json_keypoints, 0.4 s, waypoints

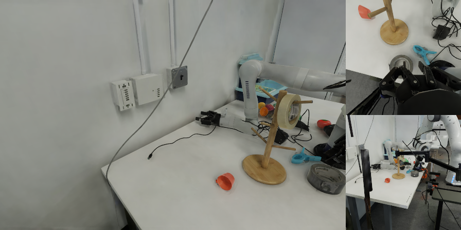R 447 -272 95, 44 12 -89, 27 -96 0, 49. Camera 428 471 551, 70 -55 -45, -64 -77 -5
{"arm": {"points": [394.2, -286.4, 201.2, 438.3, -238.8, 94.6, 456.5, -304.9, 94.6]}}

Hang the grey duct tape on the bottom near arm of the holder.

{"arm": {"points": [392.1, -293.3, 143.1, 433.5, -247.0, 34.9, 451.6, -312.3, 35.2]}}
